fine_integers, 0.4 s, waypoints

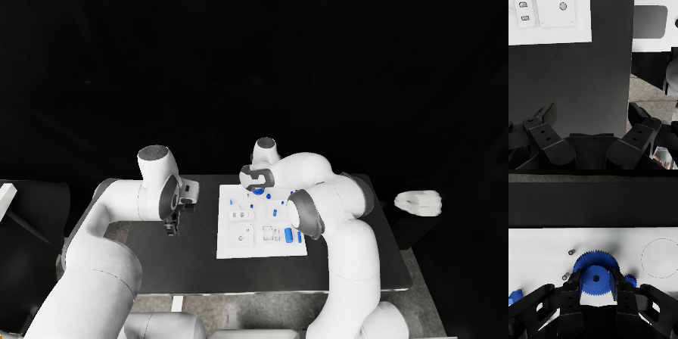R 655 -37 72, 11 5 -99, 3 -100 -5, 31. L 331 247 307, -2 1 -100, -100 1 2, 85. Camera -111 21 1093, 65 -3 -76, -2 -100 2
65512,-3747,7181,-30881,-391,-1727,3115,33126,24652,30729,22055,-22323,-288,8494

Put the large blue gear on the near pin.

63667,-197,7810,-30525,-387,-2824,8,33123,24652,30726,22055,-22322,-289,8493
